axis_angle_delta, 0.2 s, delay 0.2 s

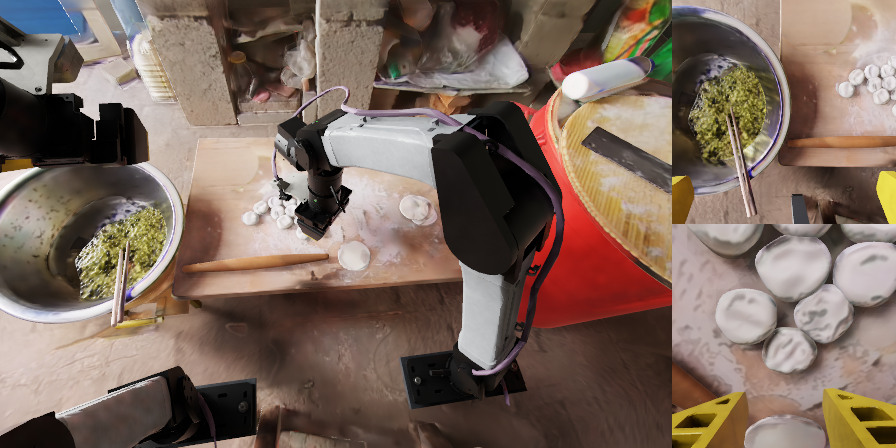R 308 -15 46, -1 0 -100, 77 -64 0, 38. L 273 272 314, 44 -1 -90, 1 -100 1, 94. Camera -10 39 601, 49 -13 -86, -13 -99 7

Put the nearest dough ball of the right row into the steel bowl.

right position: 0.2 0.1 -1.8; rotation: -0.96 -0.26 -0.10 0.4; gripper: 3.8
left position: 0.0 0.0 0.0; gripper: 9.4
